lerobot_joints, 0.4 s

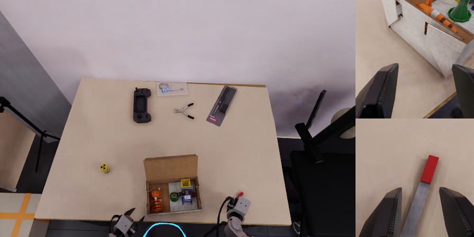R joints -7 -100 51 -35 105 -31 -40, 240 -299 44, 73 -28 -63, -41 -91 -6, 34. L joints 47 52 5 -48 -31 3 -9, 161 136 64, 75 -50 -43, -56 -83 -1, 50. Camera 67 -23 1098, 48 1 -87, 5 -100 2
{"right_j1.pos": -6.6, "right_j2.pos": -100.2, "right_j3.pos": 51.4, "right_j4.pos": -35.5, "right_j5.pos": 105.0, "right_j6.pos": -30.8, "right_j7.pos": -39.7, "right_grip.pos": 42, "left_j1.pos": 47.4, "left_j2.pos": 51.8, "left_j3.pos": 5.0, "left_j4.pos": -48.1, "left_j5.pos": -31.1, "left_j6.pos": 2.8, "left_j7.pos": -9.2, "left_grip.pos": 61}

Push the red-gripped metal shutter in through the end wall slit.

{"right_j1.pos": -20.1, "right_j2.pos": -84.7, "right_j3.pos": 47.8, "right_j4.pos": -33.6, "right_j5.pos": 108.4, "right_j6.pos": -23.2, "right_j7.pos": -70.7, "right_grip.pos": 40, "left_j1.pos": 47.8, "left_j2.pos": 54.2, "left_j3.pos": 4.0, "left_j4.pos": -47.7, "left_j5.pos": -31.8, "left_j6.pos": 1.1, "left_j7.pos": -7.2, "left_grip.pos": 61}
